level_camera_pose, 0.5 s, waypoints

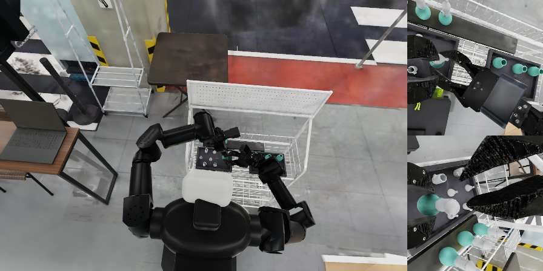R 158 1243 560, -71 60 37, 46 0 89, 37. L 155 1139 543, 39 92 5, 15 -1 -99, 24. Camera 1335, 1 87 50, 100 -2 0
R539811390429560537546500589037 L539785386539592505515499401024

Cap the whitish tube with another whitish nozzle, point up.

R538811386427560532539499592000 L542785387536593504511500401024
